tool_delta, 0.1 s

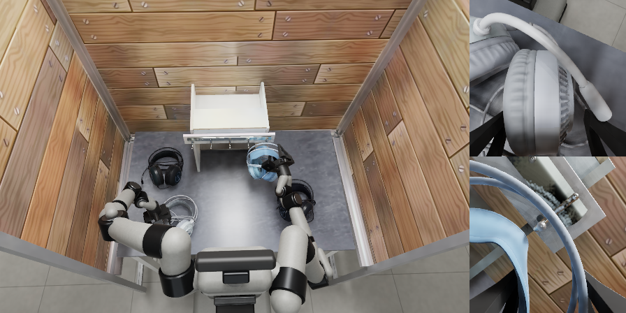R 196 1085 639, -24 -8 97, 63 -77 9, 47. L -313 1315 361, 19 89 -41, -90 -1 -44, 69. Camera 1394, 1 88 48, 100 -2 0

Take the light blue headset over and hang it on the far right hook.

R495496502498500499462 L498497512501499500498
